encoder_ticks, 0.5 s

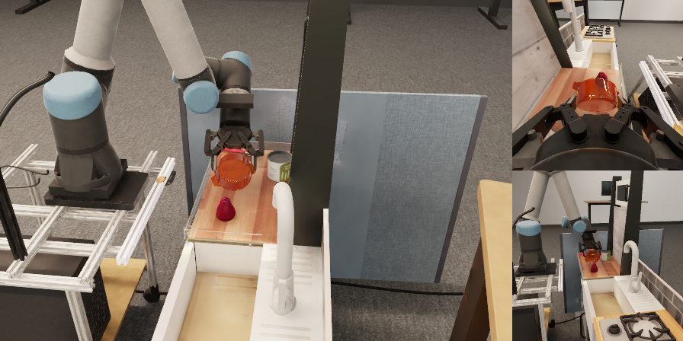R joints -165 -70 141 -149 -142 106, 340 31 63, 7 -80 -60, -100 -9 0, 77. Camera 490 -933 668, -9 84 -53, 99 10 0
174,1256,3653,357,434,3256,77

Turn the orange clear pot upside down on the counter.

174,1247,3650,369,436,3258,37
